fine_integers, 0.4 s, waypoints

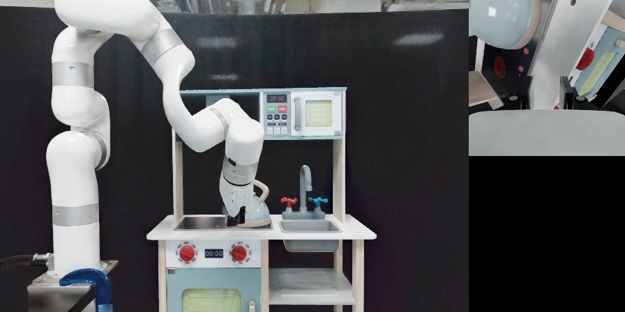R 341 117 55, -14 67 -73, 34 -66 -67, 29. Camera 377 -864 248, -3 100 -4, 100 3 -1
34053,11722,5505,-23392,-4781,87,2907

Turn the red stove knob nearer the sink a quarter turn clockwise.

36831,7114,4038,-20320,273,-735,2824
